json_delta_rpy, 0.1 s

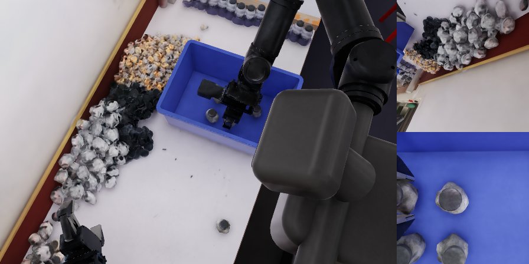R 247 -275 46, 11 0 -99, -1 -100 0, 43. L 472 184 303, 50 -72 -48, 49 -23 84, 105. Camera 166 212 1195, 13 -33 -93, -93 -37 0

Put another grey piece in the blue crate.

{"right": {"position": {"x": -0.2, "y": 0.0, "z": -5.4}, "grip": 0.24}}
